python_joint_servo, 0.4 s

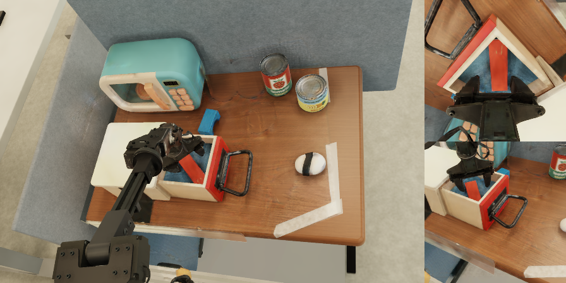R joints 13 -1 31 8 44 -36, 289 71 72, 16 11 -98, -67 74 -3, 48. Camera 10 -250 744, 41 35 -85, 19 -94 -29
arm.servo_j([0.221, -0.012, 0.548, 0.139, 0.767, -0.625])
arm.gripper.move(0.048)

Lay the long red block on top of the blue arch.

arm.servo_j([0.220, 0.019, 0.577, 0.154, 0.730, -0.651])
